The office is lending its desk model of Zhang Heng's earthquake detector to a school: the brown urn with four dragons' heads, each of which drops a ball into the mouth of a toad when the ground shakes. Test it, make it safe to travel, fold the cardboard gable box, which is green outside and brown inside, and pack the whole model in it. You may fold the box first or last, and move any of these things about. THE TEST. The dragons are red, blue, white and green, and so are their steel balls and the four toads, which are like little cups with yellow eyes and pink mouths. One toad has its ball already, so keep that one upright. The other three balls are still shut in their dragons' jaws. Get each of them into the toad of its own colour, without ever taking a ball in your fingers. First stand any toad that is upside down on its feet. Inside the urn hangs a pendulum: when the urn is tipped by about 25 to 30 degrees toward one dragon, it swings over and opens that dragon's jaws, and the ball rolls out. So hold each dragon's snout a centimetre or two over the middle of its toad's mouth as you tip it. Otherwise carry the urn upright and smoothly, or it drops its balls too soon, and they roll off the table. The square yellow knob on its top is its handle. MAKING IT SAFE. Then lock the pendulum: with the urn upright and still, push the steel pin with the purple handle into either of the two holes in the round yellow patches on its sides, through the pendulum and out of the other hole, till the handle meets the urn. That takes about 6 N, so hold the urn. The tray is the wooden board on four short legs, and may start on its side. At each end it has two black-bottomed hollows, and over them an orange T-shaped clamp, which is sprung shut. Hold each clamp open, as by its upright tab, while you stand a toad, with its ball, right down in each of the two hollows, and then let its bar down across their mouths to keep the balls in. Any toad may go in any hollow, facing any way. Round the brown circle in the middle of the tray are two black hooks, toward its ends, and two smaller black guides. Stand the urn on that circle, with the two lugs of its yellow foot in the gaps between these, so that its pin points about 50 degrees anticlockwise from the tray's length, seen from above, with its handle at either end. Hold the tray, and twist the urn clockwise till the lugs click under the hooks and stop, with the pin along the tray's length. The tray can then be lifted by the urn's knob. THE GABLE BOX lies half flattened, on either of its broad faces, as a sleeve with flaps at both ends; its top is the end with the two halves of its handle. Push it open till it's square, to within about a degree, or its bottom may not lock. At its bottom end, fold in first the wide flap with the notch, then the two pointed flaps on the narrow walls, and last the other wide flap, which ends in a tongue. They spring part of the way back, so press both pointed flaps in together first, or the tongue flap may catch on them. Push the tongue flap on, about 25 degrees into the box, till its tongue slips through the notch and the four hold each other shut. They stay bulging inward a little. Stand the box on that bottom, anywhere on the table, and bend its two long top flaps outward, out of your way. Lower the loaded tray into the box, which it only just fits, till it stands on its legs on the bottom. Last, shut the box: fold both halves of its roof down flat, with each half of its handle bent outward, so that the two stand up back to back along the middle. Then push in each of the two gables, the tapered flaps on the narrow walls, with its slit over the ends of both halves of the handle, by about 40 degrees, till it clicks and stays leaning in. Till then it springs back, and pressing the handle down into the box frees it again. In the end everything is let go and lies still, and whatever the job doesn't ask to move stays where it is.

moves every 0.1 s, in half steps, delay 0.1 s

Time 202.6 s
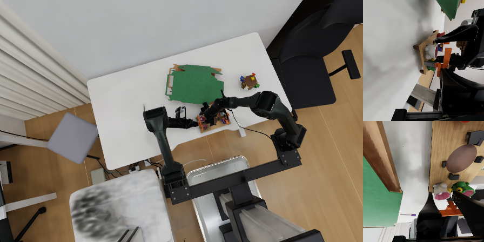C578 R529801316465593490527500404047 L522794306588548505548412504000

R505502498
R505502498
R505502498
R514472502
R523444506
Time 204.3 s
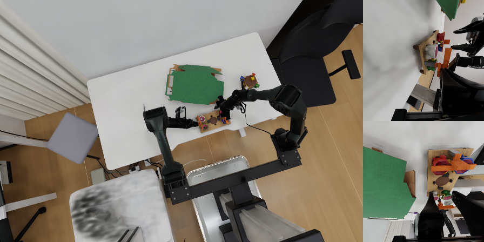C578 R550790323466594491527500404046 L522794306588548505548412504000

R515488505
R515488505
R515488505
R510488502
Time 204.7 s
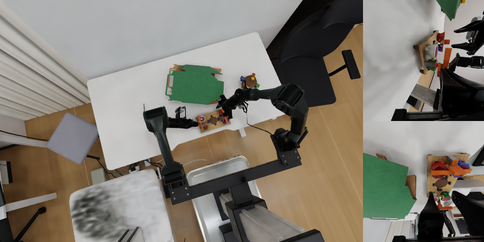C578 R553790324466594491527500404046 L522794306588548505548412504000

R504488500
R501488498
R501488498
R501488498
R500490500
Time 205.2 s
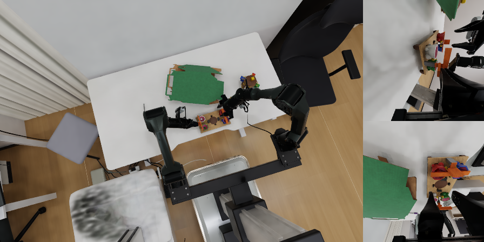C578 R554790324466594491527500404046 L522794306588548505548412504000

R498492499
R498496499
hold
hold
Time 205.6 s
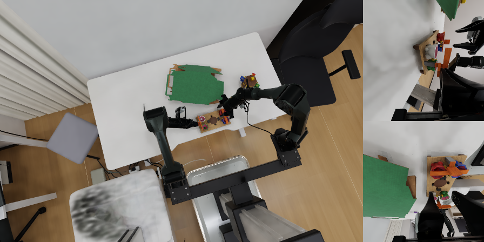C578 R554789324466593490527500404046 L522794306588548505548412504000

hold
R517494516510486498500 L507496503495500515500
R534490531519474498500 L515492505490500531500
R548488544526462496500 L519490507488500541500
R555488547530458496500 L519490507486498544500
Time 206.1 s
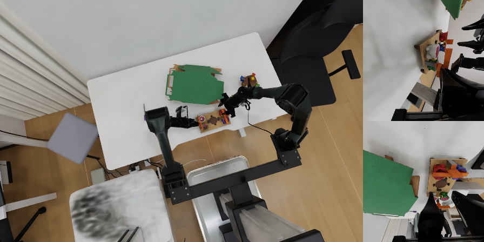C578 R556787327466594492534505406046 L522793306582557502557418506000

R554490549531456495500 L516492508484496543500
R554490551531456495500 L515490507484496543500
R555490554532456493500 L513490506484496543500
R555488554532456493500 L514492504484496543500
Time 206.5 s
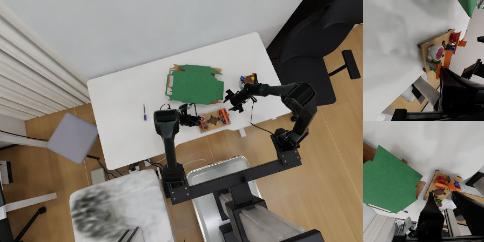C578 R565785332469595497555516418046 L525792307565576497576436513000

R554488556532456493500 L514492502484498543500
R554488556533456491500 L516492503484498543500
R554488556531456490500 L514492502484498543500
R554488556532454488500 L514492502486498544500
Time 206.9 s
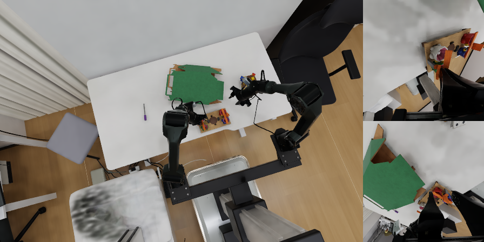C578 R574783339471596505573525436046 L527792308543590490590459517000

R553486557530454487500 L513494501486498544500
R553486557531454486500 L513494501484496543500
R553486557529456485500 L513498501484496543500
R550484558529456485500 L513502495480496544500
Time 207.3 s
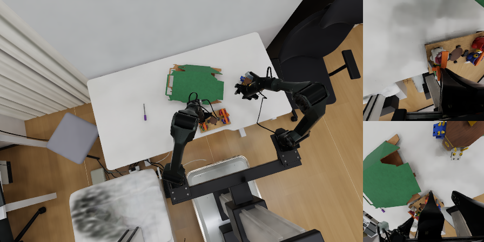C578 R583781346475596511587527459046 L530792310519597485597484519000

R551484557530456483500 L517490492484496530500
R550484558530454483500 L519476491487498518500
R549484560528454482500 L494458493498500510538
R550484558527454479500 L469448495506504507538
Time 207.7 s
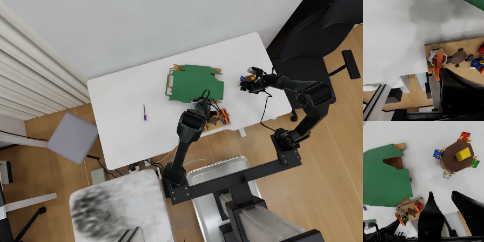C578 R592780353480596518596523485046 L533792311504598481598500521006

R543484555524460482500 L438452496515506507527
R537482554523464484500 L419462498520506505507
R530480554522468486500 L408472499522506504500
R517484543518478490500 L438478500516506503500
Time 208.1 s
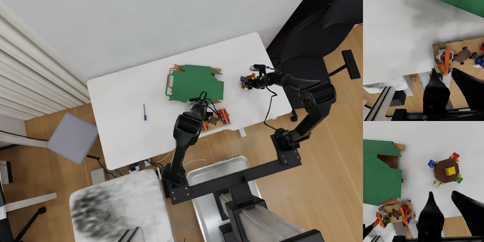C578 R601779358484596522599515507046 L524787311500599488598502518038

R517484543518478490500 L440478501516506503500
R520482547518476489500 L435478503519506502500
R525482551521472488500 L418476502522506504500
R517484543518478490500 L440480501516504503500
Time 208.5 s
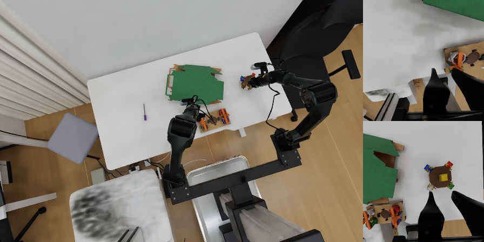C578 R606779361487596525598508519046 L513786311499600499599501515038

R507488532513486495500 L440482501516504503500
R498490523510494498500 L433482502518504504500
R496490522509496500500 L418484502520502505500
R496490522509498500500 L440484501514502502500
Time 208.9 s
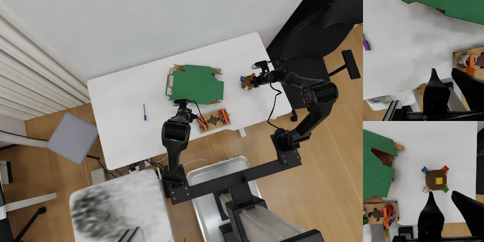C578 R608778363488596527596505526046 L502785311497600509599502513038

R494490522509498500500 L440488501514500502500
R496492518506498501500 L431492501516500503500
R496496509 L418496502518498504500
R498500504 L441494499514500504500
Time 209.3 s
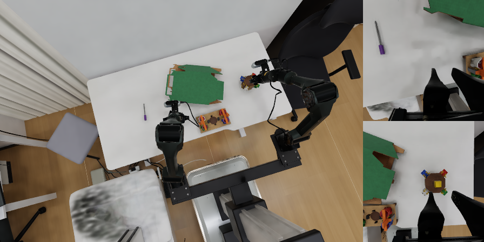C578 R608777366488595530596503528046 L490785311496598518599502513038

R499502502 L442496502514500504500
R498502499 L434502500514498504500
L419508500515498505500
L443508496509498504500
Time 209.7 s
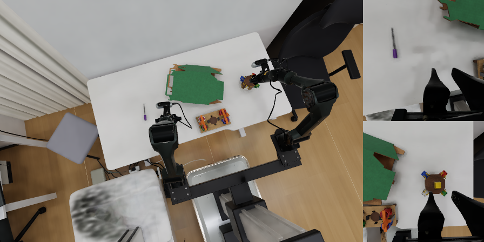C578 R608777366488594531596503528046 L479786312493596528599503514038

L443514494508498502500
L436518495508496502500
L423524495511494501500
L445516495508496502500
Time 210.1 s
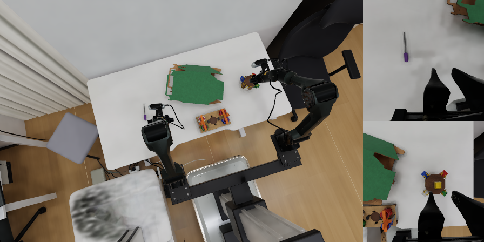C578 R608777366488594531596504528046 L468789312492594534599503514038

L444516498510498502500
L436518501514498504500
L425522501515498505500
L441514504512498503500
